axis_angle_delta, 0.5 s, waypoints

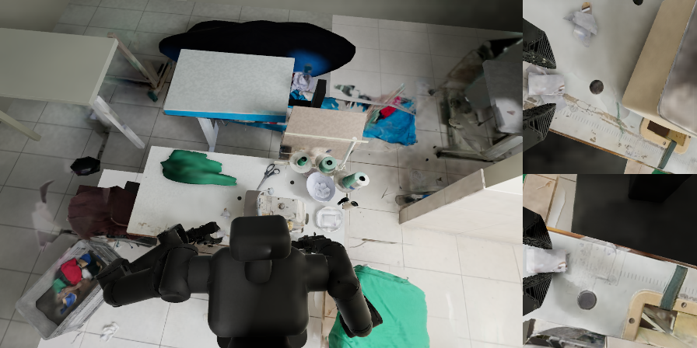R 113 -220 15, -2 14 -99, 99 11 0, 29. L 191 212 48, 15 -48 -87, -95 -31 0, 43. Camera 16 -14 1451, 34 0 -94, -2 -100 -1

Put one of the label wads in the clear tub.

right position: 0.0 0.0 2.8; rotation: -0.94 0.12 -0.32 0.1; gripper: 1.9
left position: 0.0 0.0 0.0; rotation: -0.55 -0.16 -0.82 0.1; gripper: 4.4
